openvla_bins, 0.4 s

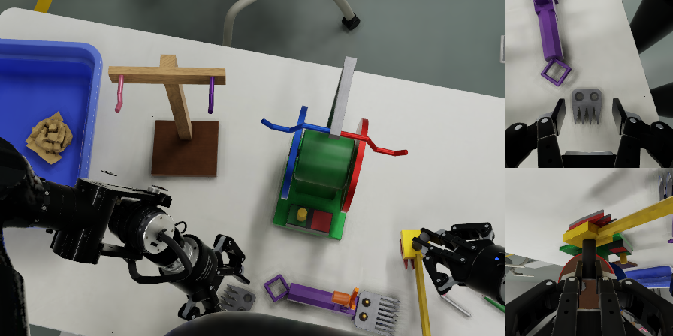R 274 114 948, -54 -26 80, -71 65 -27, 18. L -28 211 967, 47 52 72, -43 84 -33, 60. Camera 1034, 0 -36 -93

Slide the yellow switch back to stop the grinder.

129 126 125 125 127 136 0 128 122 125 133 128 126 59
